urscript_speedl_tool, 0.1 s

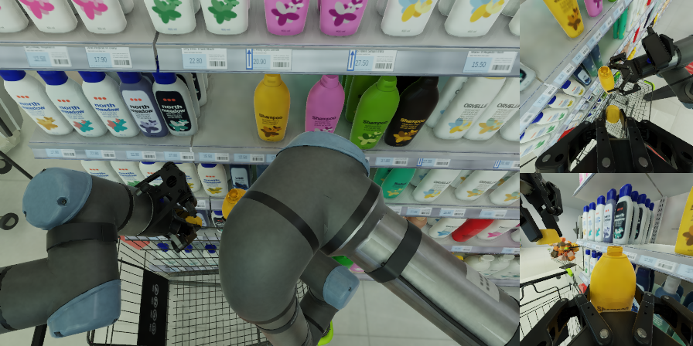R -76 719 338, -72 17 67, 67 -7 74, 79. L -156 623 260, 31 91 27, 53 7 -85, 32. Camera 656, -2 86 52, 100 2 0

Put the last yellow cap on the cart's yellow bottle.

speedl(in_tool([0.110, -0.074, 0.032, 0.00, 0.00, 0.00]), a=5) # right
rq_move(141) # right
speedl(in_tool([0.065, -0.013, -0.105, 0.35, -0.07, -1.09]), a=5) # left
rq_move(255) # left
